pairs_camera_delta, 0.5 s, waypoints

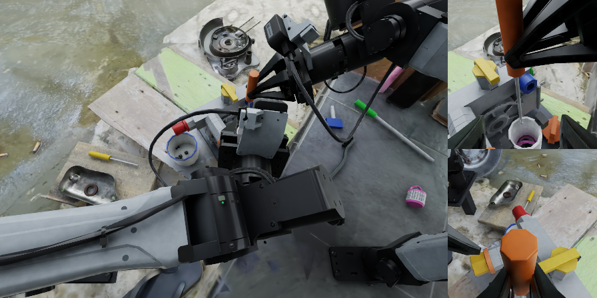R 56 -107 379, -89 27 37, -12 -91 40, 16. L 49 -41 378, 8 -72 68, 99 10 -1, 55. Camera 692, 0 -39 -92

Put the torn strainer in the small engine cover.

R: position x=+2 y=+5 z=+17 rotation rx=+2.8 ry=-1.3 rz=+0.5 grip=-16 | L: position x=-11 y=+6 z=+2 rotation rx=+0.2 ry=-29.8 rz=+22.0 grip=+1
